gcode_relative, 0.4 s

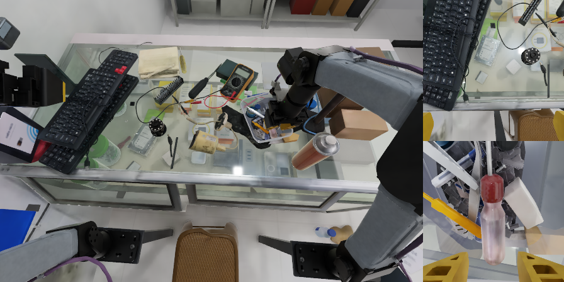R 367 -176 68, -8 11 -99, 13 -98 -12, 35. L 268 354 321, 47 -1 -88, 1 -100 2, 93. Camera 67 4 585, 42 4 -91, 6 -100 -2

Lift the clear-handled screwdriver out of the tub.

T1 G91 G1 X0.0 Y2.3 Z-14.7 A0.0 B0.0 C0.0 S34.5
